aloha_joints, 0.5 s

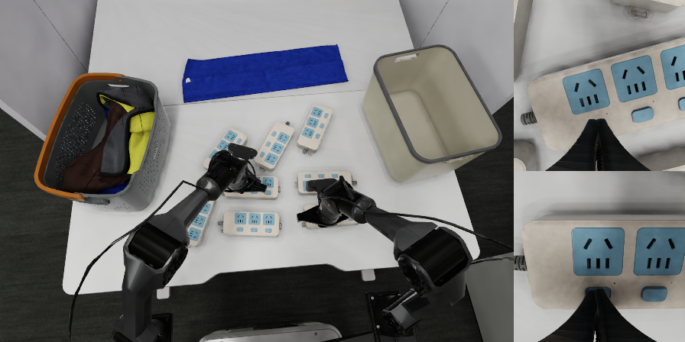R joints 27 104 -52 -2 47 30, 250 -174 41, -4 -1 -100, 1 -100 1, 0. L joints -34 122 -89 1 53 -14, 373 55 64, 13 -6 -99, -40 -92 0, 0. Camera 39 21 1004, 37 -2 -93, -9 -100 -2
[-0.593, 2.132, -1.555, 0.025, 0.924, -0.248, 0.00, 0.472, 1.809, -0.906, -0.034, 0.812, 0.527, 0.00]

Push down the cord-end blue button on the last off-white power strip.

[-0.593, 2.195, -1.554, 0.023, 0.925, -0.256, 0.00, 0.468, 1.832, -0.903, -0.027, 0.812, 0.519, 0.00]
